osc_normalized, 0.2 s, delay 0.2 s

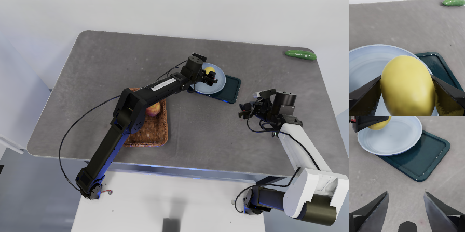R 373 -272 136, 68 36 -64, 39 -92 -10, 41. L 551 -123 101, 63 -59 -51, -55 -80 24, 54. Camera -91 1 848, 47 2 -88, 9 -100 2

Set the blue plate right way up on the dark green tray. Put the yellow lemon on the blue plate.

[0.000, 0.000, 0.000, 0.000, 0.000, 0.000, 0.01, 0.029, -0.105, -0.140, 0.055, -0.109, 0.000, 0.66]
